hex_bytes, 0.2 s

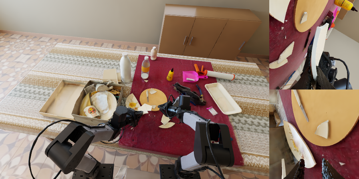R 176 744 447, -57 60 56, 47 80 -37, 24. L 47 712 392, 73 36 57, -2 -83 55, 7. Camera 820, 1 78 63, 100 -1 0

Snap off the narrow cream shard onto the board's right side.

73279577D97875587D9C2800800800800800800FFF
